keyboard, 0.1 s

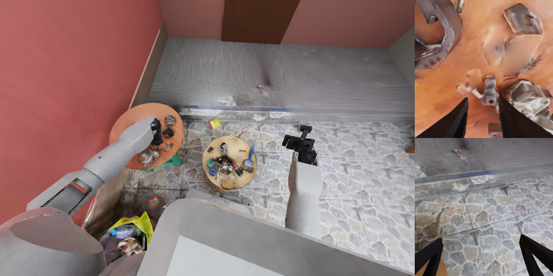R 494 718 317, 33 63 70, 94 -15 -31, 89. L -325 825 338, -21 98 -6, 33 1 -94, 36. Base. Head 18 66. Camera 940, 0 91 41, 100 0 0

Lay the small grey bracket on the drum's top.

L> d6 f11 s7 k1 l1
